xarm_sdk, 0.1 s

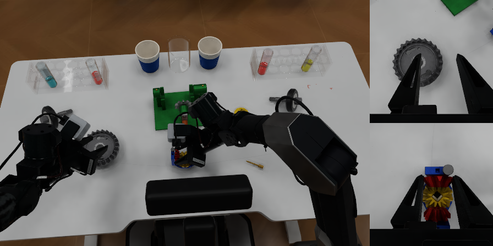R 280 22 54, -2 66 -75, 100 -5 -7, 35. L 287 223 139, 63 -43 -64, -57 -82 0, 42. Camera -31 16 819, 47 -2 -88, -7 -100 -1
right.set_servo_cartesian([280.0, 22.5, 54.4, -174.9, -41.4, 83.7])
right.set_gripper_position(317)
left.set_servo_cartesian([286.7, 223.4, 139.3, -179.8, -50.0, -34.8])
left.set_gripper_position(379)

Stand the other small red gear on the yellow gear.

right.set_servo_cartesian([279.4, 23.5, 47.3, -174.5, -41.0, 83.4])
right.set_gripper_position(0)
left.set_gripper_position(367)
